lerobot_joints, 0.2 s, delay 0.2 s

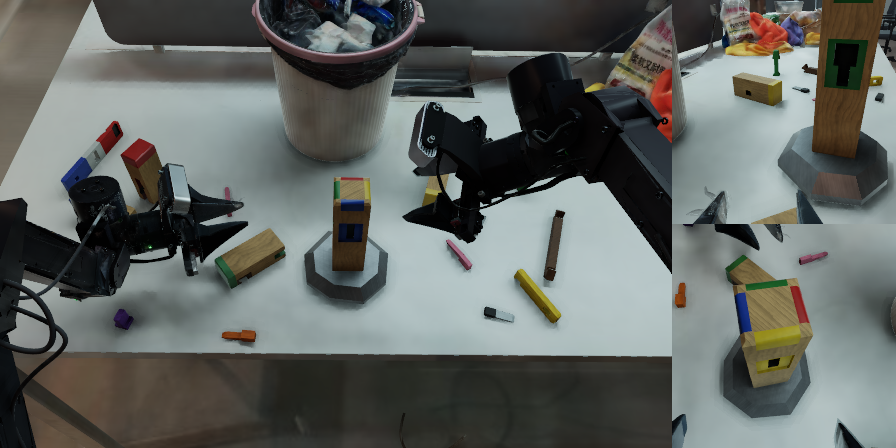R joints 14 107 105 -58 -39 -54, 409 -77 218, 16 70 -69, 98 -20 3, 71. L joints 4 123 57 54 73 12, 445 174 101, 36 -93 -6, -93 -36 3, 31. Camera -2 12 716, 58 2 -81, 6 -100 2
{"right_j1.pos": 14.5, "right_j2.pos": 107.0, "right_j3.pos": 104.6, "right_j4.pos": -58.5, "right_j5.pos": -39.5, "right_j6.pos": -54.4, "right_grip.pos": 81, "left_j1.pos": 3.8, "left_j2.pos": 122.7, "left_j3.pos": 56.7, "left_j4.pos": 53.8, "left_j5.pos": 73.4, "left_j6.pos": 12.0, "left_grip.pos": 36}

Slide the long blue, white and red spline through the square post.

{"right_j1.pos": 17.6, "right_j2.pos": 121.1, "right_j3.pos": 125.9, "right_j4.pos": -72.5, "right_j5.pos": -41.9, "right_j6.pos": -62.4, "right_grip.pos": 82, "left_j1.pos": 10.1, "left_j2.pos": 120.9, "left_j3.pos": 54.9, "left_j4.pos": 50.6, "left_j5.pos": 71.6, "left_j6.pos": 14.6, "left_grip.pos": 35}
